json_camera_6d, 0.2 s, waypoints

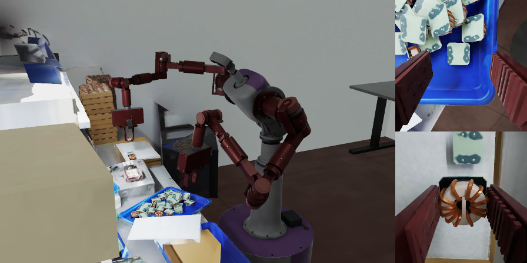R -369 34 2042, 3 97 25, -92 12 -36, 32. L -31 216 1624, -17 91 38, 63 -20 75, 45. Base. Head 0 55. Camera 873, 0 -94 -34
{"right": {"position": [-0.369, 0.034, 2.042], "rotation": [0.384, 0.225, -0.896, -0.923, 0.122, -0.365], "gripper": 0.032}, "left": {"position": [-0.031, 0.216, 1.624], "rotation": [-0.756, -0.367, 0.542, 0.633, -0.201, 0.747], "gripper": 0.045}, "base": [0.000, 0.000, 0.000], "head": [-0.001, 0.959]}

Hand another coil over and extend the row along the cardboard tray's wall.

{"right": {"position": [-0.379, 0.055, 2.063], "rotation": [0.388, 0.318, -0.865, -0.922, 0.132, -0.364], "gripper": 0.021}, "left": {"position": [-0.021, 0.249, 1.621], "rotation": [-0.726, -0.327, 0.605, 0.662, -0.094, 0.744], "gripper": 0.044}, "base": [0.000, 0.000, 0.002], "head": [0.000, 0.956]}
